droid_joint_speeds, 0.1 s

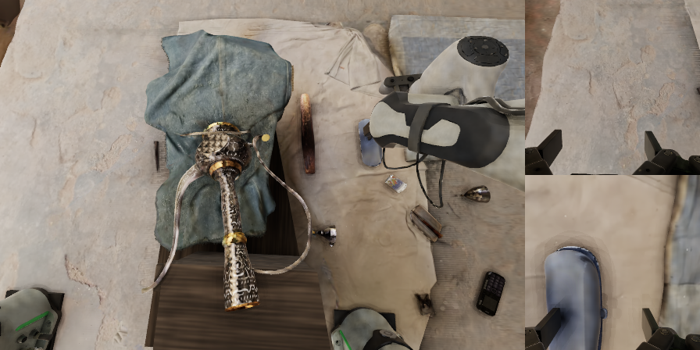R joints 11 26 -16 -124 2 149 -11, 567 -543 42, 1 -11 -99, 9 -99 11, 86. L joints 4 -64 7 -162 2 125 7, 345 528 381, 46 -1 -89, 0 -100 1, 88. Camera 297 -196 685, 20 3 -98, 5 -100 -2

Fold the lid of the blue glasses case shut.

[0.04, -0.35, -0.09, -0.11, -0.09, -0.24, 0.04, 0.04, 0.00, 0.00, 0.00, 0.00, 0.00, 0.00, 0.00, 0.00]
